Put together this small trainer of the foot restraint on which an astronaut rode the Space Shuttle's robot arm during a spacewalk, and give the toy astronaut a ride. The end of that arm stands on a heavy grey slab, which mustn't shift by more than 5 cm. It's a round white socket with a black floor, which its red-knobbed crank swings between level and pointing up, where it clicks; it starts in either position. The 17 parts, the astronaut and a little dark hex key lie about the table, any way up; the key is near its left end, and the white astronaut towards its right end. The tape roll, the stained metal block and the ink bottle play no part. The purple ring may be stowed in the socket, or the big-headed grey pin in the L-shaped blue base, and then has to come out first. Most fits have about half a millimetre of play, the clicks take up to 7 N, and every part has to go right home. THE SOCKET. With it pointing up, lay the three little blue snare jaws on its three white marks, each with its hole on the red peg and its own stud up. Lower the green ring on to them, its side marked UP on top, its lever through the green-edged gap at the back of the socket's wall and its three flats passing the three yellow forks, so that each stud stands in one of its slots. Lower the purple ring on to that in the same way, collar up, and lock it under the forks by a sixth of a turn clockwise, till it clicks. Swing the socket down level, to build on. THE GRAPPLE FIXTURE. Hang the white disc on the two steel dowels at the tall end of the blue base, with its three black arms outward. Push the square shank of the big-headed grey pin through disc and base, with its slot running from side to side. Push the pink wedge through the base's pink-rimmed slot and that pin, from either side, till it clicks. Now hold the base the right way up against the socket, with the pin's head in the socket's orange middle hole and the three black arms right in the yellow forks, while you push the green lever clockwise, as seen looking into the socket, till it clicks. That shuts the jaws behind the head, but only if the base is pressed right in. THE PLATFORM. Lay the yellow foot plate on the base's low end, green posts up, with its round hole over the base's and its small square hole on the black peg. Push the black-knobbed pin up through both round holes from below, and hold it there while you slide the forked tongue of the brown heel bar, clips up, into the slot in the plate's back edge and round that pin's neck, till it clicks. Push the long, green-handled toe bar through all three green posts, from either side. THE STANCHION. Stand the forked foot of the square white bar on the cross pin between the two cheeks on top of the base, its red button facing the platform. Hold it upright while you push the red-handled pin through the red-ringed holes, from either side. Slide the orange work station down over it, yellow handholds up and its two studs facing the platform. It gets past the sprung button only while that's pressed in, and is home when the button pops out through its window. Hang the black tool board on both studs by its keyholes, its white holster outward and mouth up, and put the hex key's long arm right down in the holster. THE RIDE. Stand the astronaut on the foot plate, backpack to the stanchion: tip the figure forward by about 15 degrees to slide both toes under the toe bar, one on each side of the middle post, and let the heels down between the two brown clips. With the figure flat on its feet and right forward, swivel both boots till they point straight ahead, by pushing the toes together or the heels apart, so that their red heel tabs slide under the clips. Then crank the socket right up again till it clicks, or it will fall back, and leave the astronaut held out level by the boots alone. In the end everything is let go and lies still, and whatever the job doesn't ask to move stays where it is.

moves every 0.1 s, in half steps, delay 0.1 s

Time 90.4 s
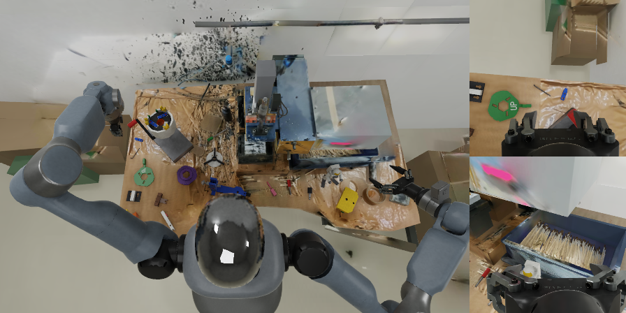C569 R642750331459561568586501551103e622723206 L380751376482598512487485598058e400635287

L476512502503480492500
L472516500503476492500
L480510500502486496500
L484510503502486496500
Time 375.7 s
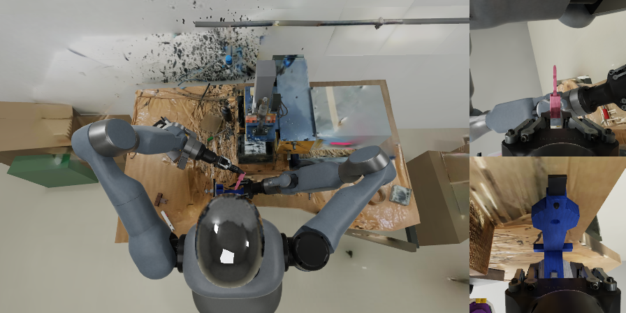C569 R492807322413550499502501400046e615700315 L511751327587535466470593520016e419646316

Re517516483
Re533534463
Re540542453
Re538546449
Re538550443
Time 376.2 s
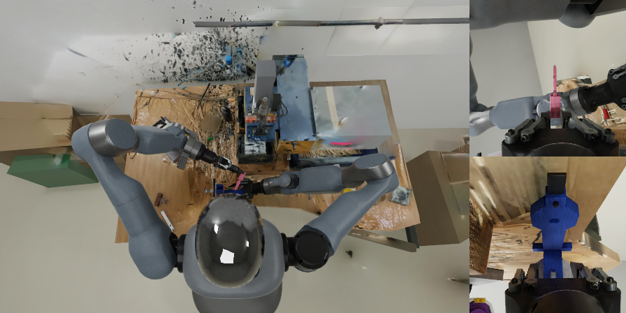C569 R492807321413549499502501400046e619704310 L511751327587535466470593520016e419646316

R504502502e539556437
R506502504e537558433
R508502503e528544446
R510502505
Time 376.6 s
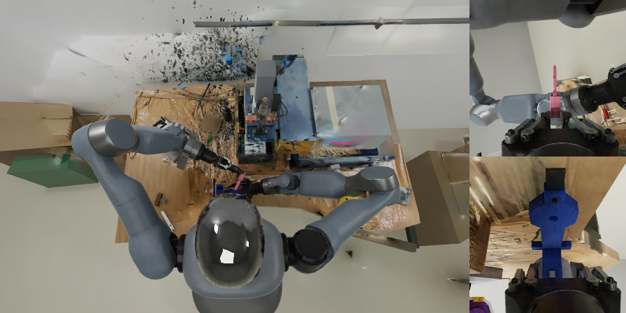C569 R491807321413549499502501400046e624712302 L511751327587535466470593520016e419646316

R510502503
R506502504
R504502502
hold
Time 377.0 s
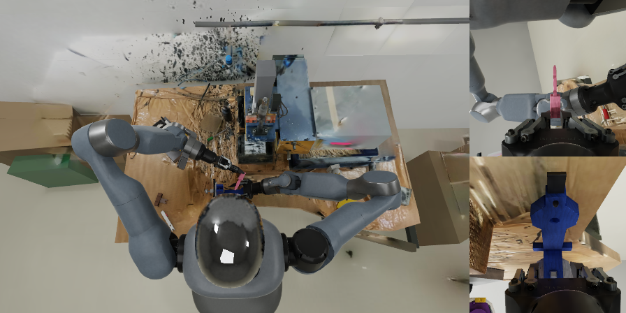C569 R492807321413549499502501400046e626714300 L511751327587535466470593520016e419646316

hold
hold
hold
R484508501
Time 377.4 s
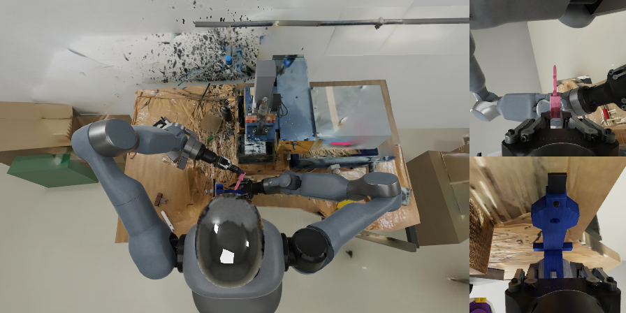C569 R492807322413549499502501400046e625715300 L511751327587535466470593520016e419646316

R470516502
R472514500e469496544
R480514500e469488544
R480510504
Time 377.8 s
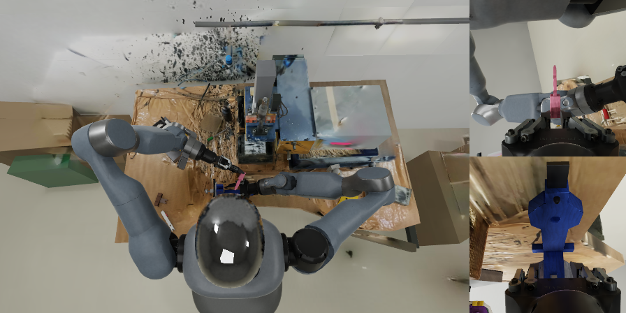C569 R488809322413549499501501400046e622716304 L511751327587535466470593520016e419646316

R482510501
R486510503e473488534
R488508501e469480541
R492504503
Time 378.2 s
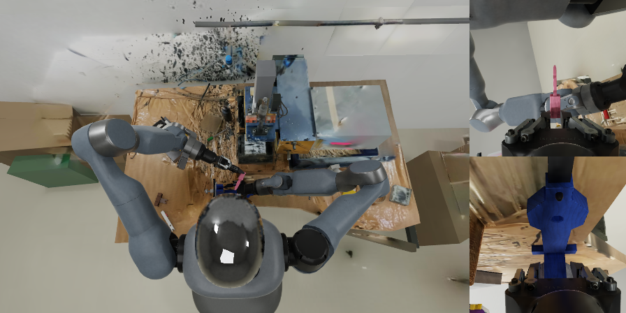C569 R484811322413549499501501400046e617714311 L511751327587535466470593520016e419646316

R492506503
R490506503e472482532
R490506499e465476539
R494504500
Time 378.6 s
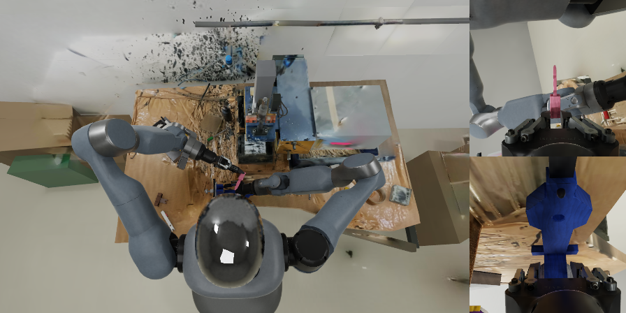C569 R482812322413549499501501400046e613711316 L511751327587535466470593520016e419646316

R498504502
Re491494509
Re491494509
hold
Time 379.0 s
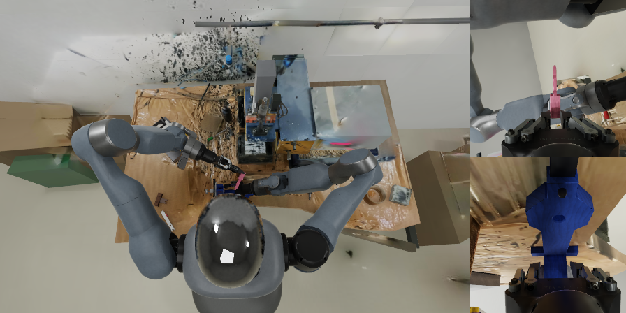C569 R482813322413550499502501400046e610710318 L511751327587535466470593520016e419646316

R498500502502500500471
R498500502502500500471
R500500500500500500479
R500500500500500500485
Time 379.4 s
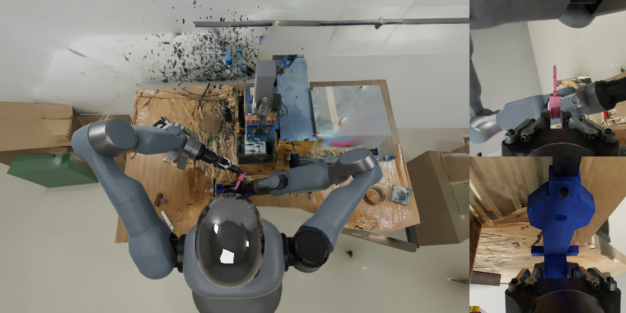C569 R482813322413550499502501400034e610709319 L511751327587535466470593520016e419646316

R500500500500500500485
R500500500500500500485
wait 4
R500494500 L510494497498500498490
R500490498 L522490494498498496490
R500486498e487476515 L527486492498498494490
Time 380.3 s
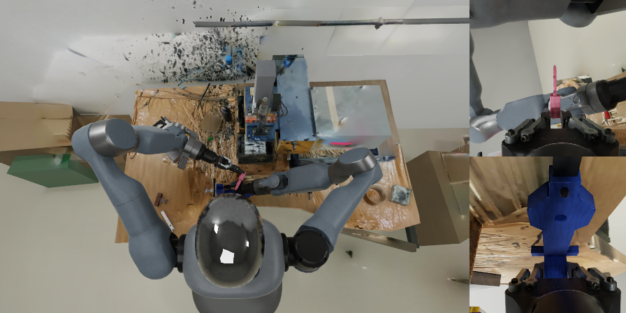C569 R482813322413550499502501400034e610709319 L512750327588534467471594520016e420646316

R500484500e483470517 L527488490498500494490
R498484500 L527490492498500494490
R498484498 L527490492498498494490e490510503
R498484498 L527490492e486510501
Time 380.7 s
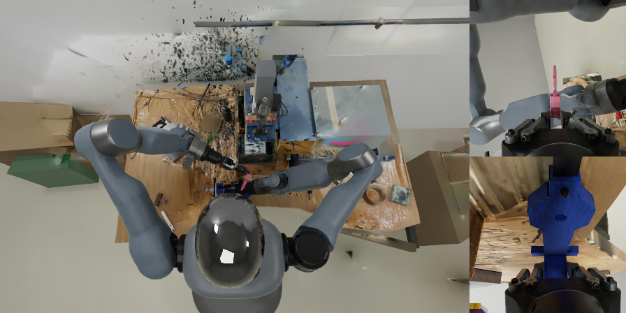C569 R482810322413550499502501400034e608704321 L518747326590530467475595518016e420647317

R498488500e489480511 L520490494498498496490
R500486498e489478511 L522492496497496492490
R502484494 L526496498495494490490
R502480494 L530496496495494488490
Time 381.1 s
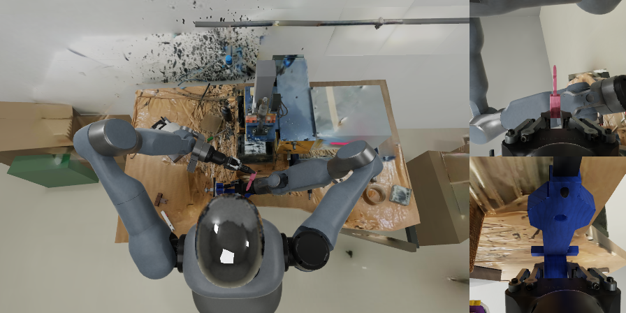C569 R482808322413550499502501400034e607701322 L523746326592525469479597516016e419650318

R504482496 L530496498495494488490
R504480496 L530496496495494488490
R502486496 L522496496495496492490
R504486494e500484500 L508508501495494492490e481534512
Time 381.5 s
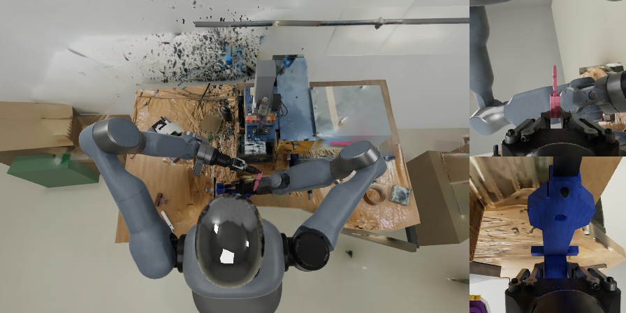C569 R483805321413550499502501400034e608699321 L528745326594518473485598513016e418654321

R505484492e502482498 L499520510495490490490e471546514
R505480492 L493528515495488490490
R505480492 L493524515495488488490
R505486492 L495518512495490490490
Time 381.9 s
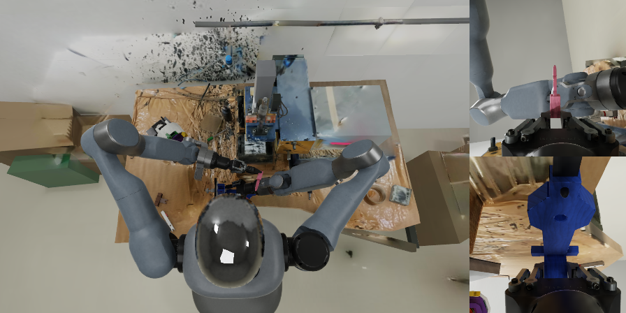C569 R484803320413550499501501400034e609696321 L528748328597511479491599509016e415662323

R503486492 L491520509496494496490
R506488494 L485520511498494498490
R506488494 L481524514500494496490
R506488494 L481524512498494496490e476532500
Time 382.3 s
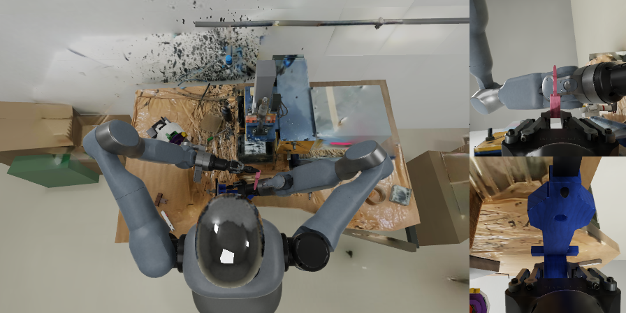C569 R486801318413550499501501400034e611695319 L525753330598506484495600507016e412668325

R504488494 L481524512498494498490e476530498
R504488494 L483522511498494498490
R505488492 L483522511498494496490
R504490494 L485518507
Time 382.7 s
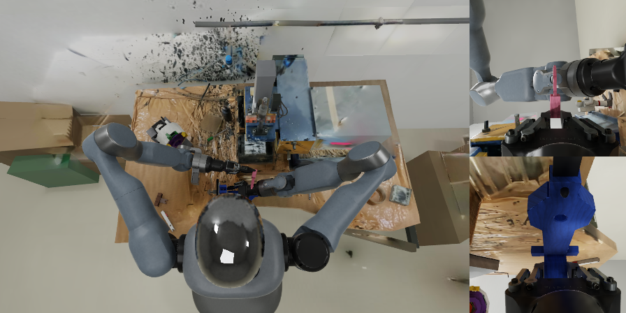C569 R487799317413550499501501400034e612694318 L522757332599504487496600505016e409673325

R504490494 L485518507498496500490
R504490494 L483518509500494500490
R504488494 L479522510500494498490
R504488494 L479522510498496498490
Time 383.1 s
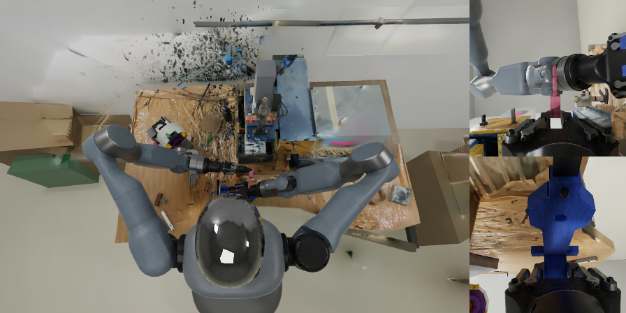C569 R488798316413550499501501400034e614692316 L519760333599503490497600504016e407677325

R506488494 L479522512498496498490
R505488492498498502490 L479522510498494498490e477526492
R505488492 L479524510e473528490
R502490498 L485518507
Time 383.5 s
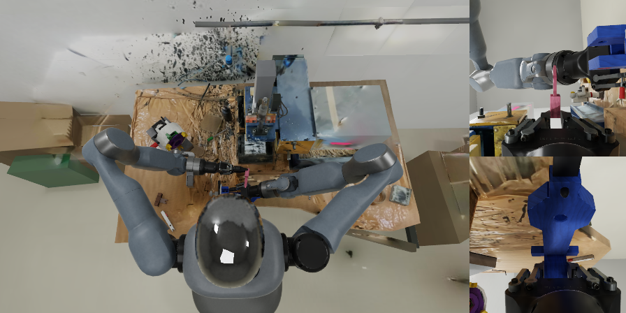C569 R489796315413550498502501400034e615691315 L515764335600502493498600503016e404681325

R500494498 L487516509500496500490
R500496498 L483516509
R500496498 L479520508498496500490
R498496500 L477522510498496500490e479524490
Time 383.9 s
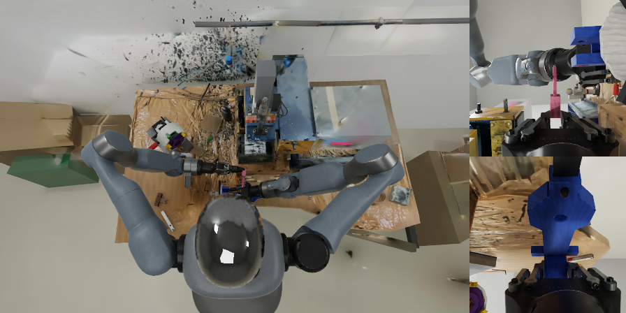C569 R489796315413550498502500400034e616691314 L512768337600502495498600503016e401685324

R498494500 L477522508498496498490e475528488
R498496500 L479522512500494498490
L481520510
L485516507
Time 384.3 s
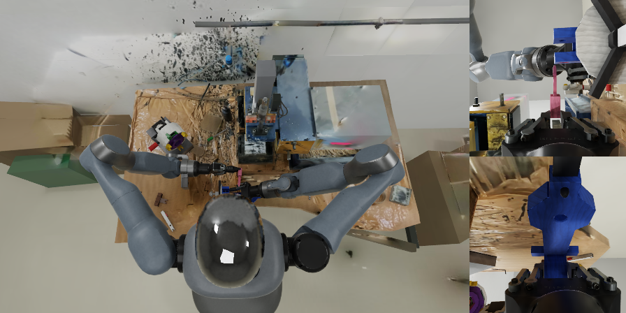C569 R489796315413549498502500400034e616691314 L508772338600501498499600502016e398689322

L483516507498496500490
L480520506e477522484
L477522508e475526482
L479522512500496500490
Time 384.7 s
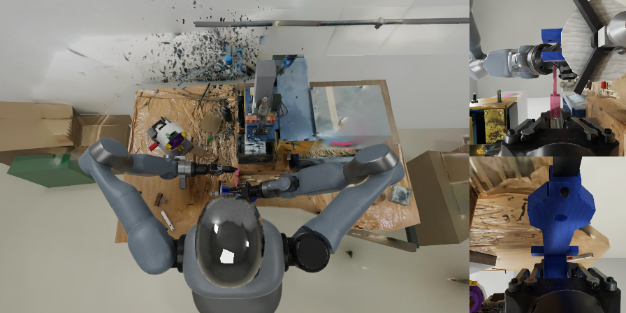C569 R489795315413549498502501400034e616691314 L504775339600501500499600501016e396692321

L479518512
L481518508498496500490
L481518508
L482518505e481520483
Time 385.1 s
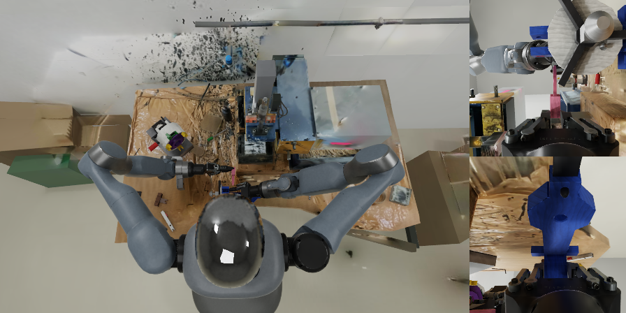C569 R489795315413549498502501400034e616691314 L500779341600501502499600501016e394696319

L488512503500498500490e479518482
L488510503
L490510499
L488512499500498500490
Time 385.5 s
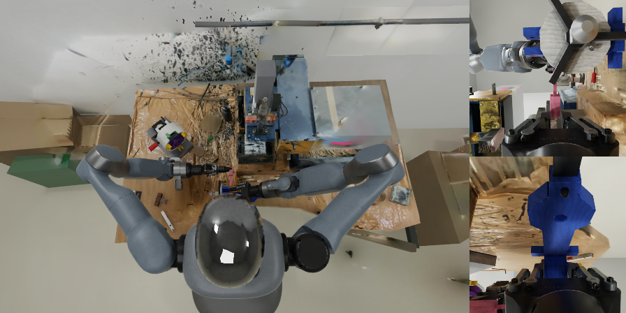C569 R489795315413549498502501400034e616691314 L498781342600501503499600500016e391699317

L488512499e485512485
L488510497498498500490e483514483
L490508501
L492508499
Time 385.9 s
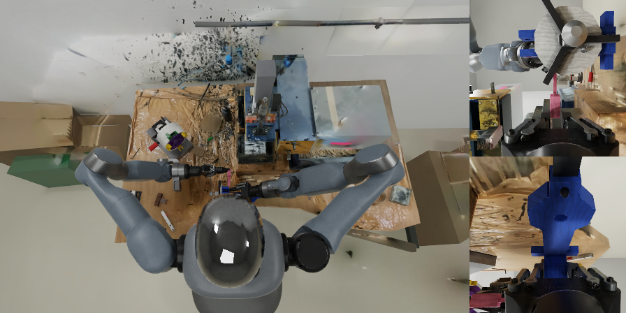C569 R489795315413549498502501400034e616691314 L496783342600501504499600500016e389701315

L492508499500498500490
L492508499
L492506499
L492506499e485512485
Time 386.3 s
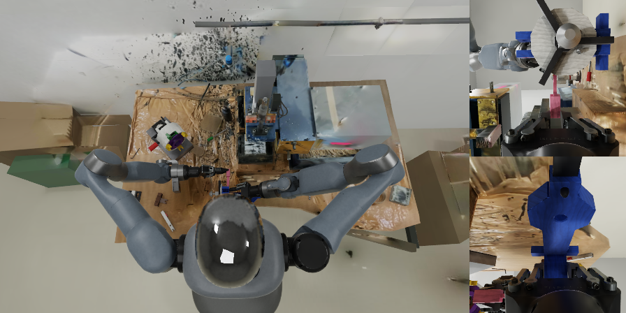C569 R489795315413549498502501400034e616691314 L494784341600501505499600500016e388702314

L492508499e483514481
L492508501
L492508501500498500490
L492508499
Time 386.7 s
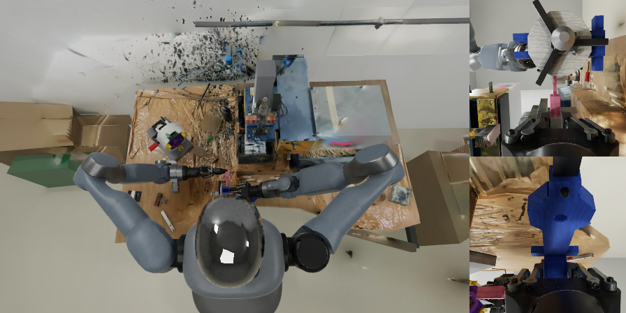C569 R489795315413549498502501400034e616691314 L493785341600501505499600500016e386704312

L492508499
L494504498
L496502500e491504491
Le491504491
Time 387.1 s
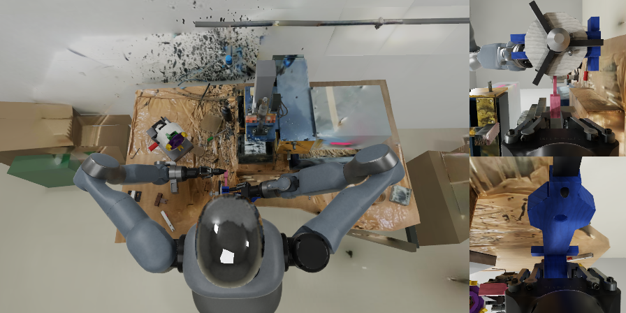C569 R489795315413549498502501400034e616691314 L492786341600501506499600500016e386704312

hold
hold
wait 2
L500504494498502500490
L499504492496506500490
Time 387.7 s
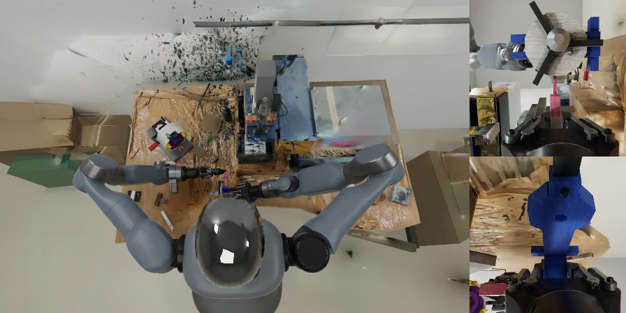C569 R489795315413549498502501400034e616691314 L492787341600501505499600499016e385705311

L499504490496508500490
L500502494498508500490
hold
Le493506492
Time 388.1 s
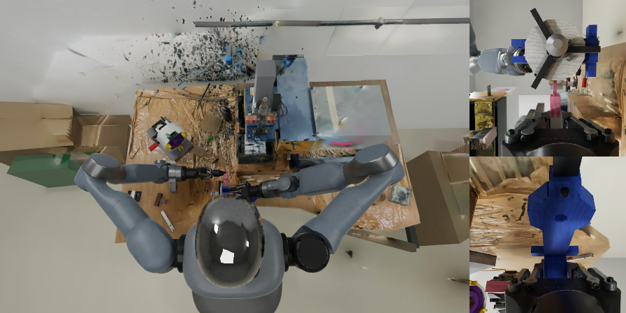C569 R489795315413549498502501400034e616691314 L492787339600501501499600497016e386705312

Le491504491
hold
hold
L500500496
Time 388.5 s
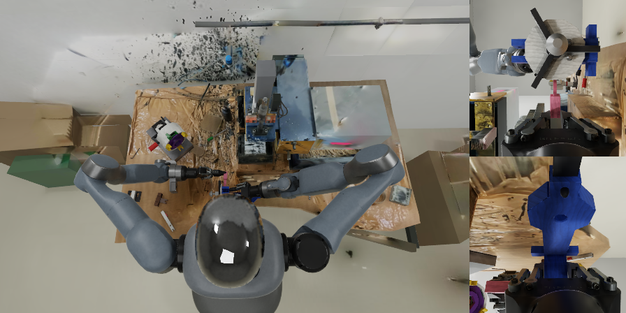C569 R489795315413549498502501400034e616691314 L492787339600501501499600497016e386706311

L500498494
L501498490
L501500490
L499500490
L499500492e487506483
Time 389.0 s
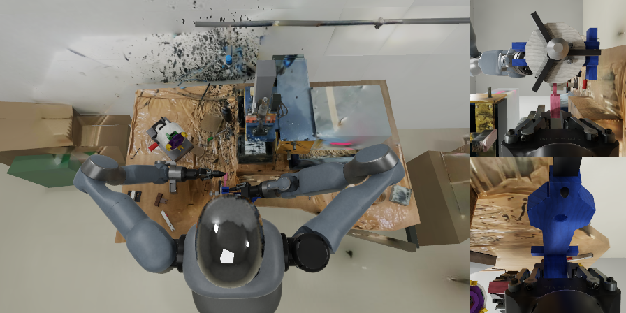C569 R489795315413549498502501400034e616691314 L492787338600501501499600497016e385706311

L499500490e485508481
L501500488
L501502486
L501502488
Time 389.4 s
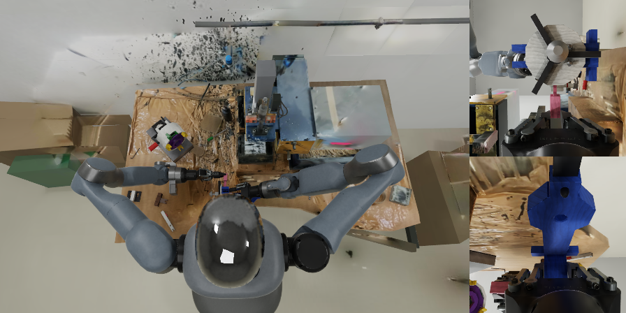C569 R489795314413549498502500400034e616691314 L492787337600501501499600498016e383707309

L499502488
L501502484
L501502482
L499502484
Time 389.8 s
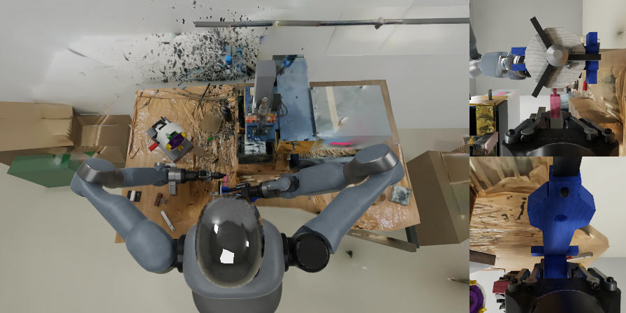C569 R489795314413549498503500400034e616691314 L492787335600501501499600498016e383707308

L499502486
L499502486
L499502484e489506485
L499502484e487506483
